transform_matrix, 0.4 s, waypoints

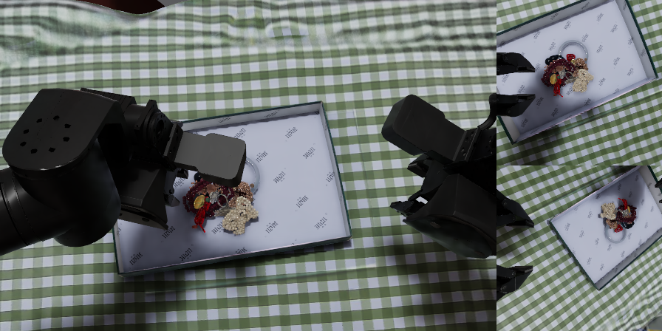R 349 -197 145, 17 30 -94, 87 -50 0, 50. L 382 116 114, -6 -17 -98, -95 32 0, 31. Camera 158 27 904, 30 -2 -95, -6 -100 0
right matrix: 0.471 0.865 0.172 0.349 0.812 -0.501 0.298 -0.197 0.344 0.000 -0.939 0.145; gripper: 0.050
left matrix: -0.310 -0.949 -0.057 0.382 -0.933 0.315 -0.172 0.116 0.181 0.000 -0.983 0.114; gripper: 0.031

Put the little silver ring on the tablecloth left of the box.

right matrix: 0.470 0.866 0.172 0.349 0.813 -0.501 0.298 -0.197 0.344 0.000 -0.939 0.145
left matrix: -0.476 -0.876 -0.081 0.390 -0.865 0.483 -0.139 0.078 0.161 0.004 -0.987 0.106; gripper: 0.029
